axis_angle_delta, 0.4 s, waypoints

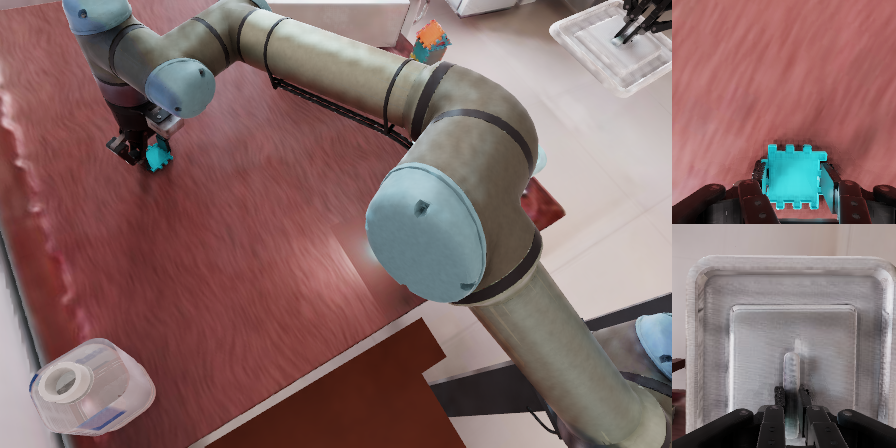R 511 35 282, 2 -1 -100, -96 -27 -1, 13. L 625 907 11, 0 0 -100, -61 79 0, 47. Camera 105 848 686, 38 -30 -88, -34 -93 17

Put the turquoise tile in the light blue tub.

right position: 0.0 0.0 0.0; rotation: 0.91 0.26 0.32 0.6; gripper: 0.0
left position: -1.4 -1.4 5.4; rotation: -0.03 0.69 -0.72 0.3; gripper: 0.7
